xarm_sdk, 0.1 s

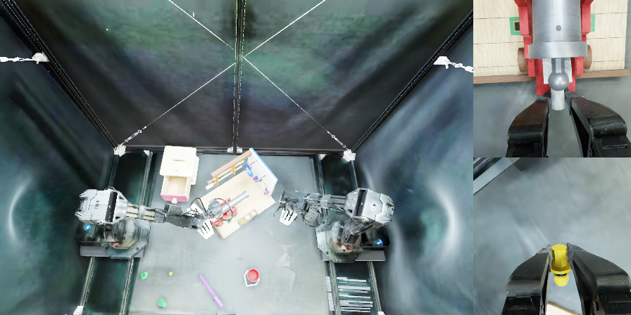R 97 -278 53, -7 -36 -93, -85 50 -13, 15. L 57 114 47, 21 -28 -94, -80 -59 0, 13. Camera -209 9 1248, 44 -1 -90, 2 -100 2
right.set_servo_cartesian([96.5, -277.8, 52.6, -172.0, -20.4, -123.3])
right.set_gripper_position(206)
left.set_servo_cartesian([57.0, 114.3, 47.1, 179.9, -20.4, -53.5])
left.set_gripper_position(173)

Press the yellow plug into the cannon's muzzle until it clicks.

right.set_servo_cartesian([105.8, -250.3, 63.4, -165.7, -14.0, -116.3])
right.set_gripper_position(0)
left.set_servo_cartesian([57.0, 114.2, 47.1, 179.8, -20.5, -53.5])
left.set_gripper_position(0)
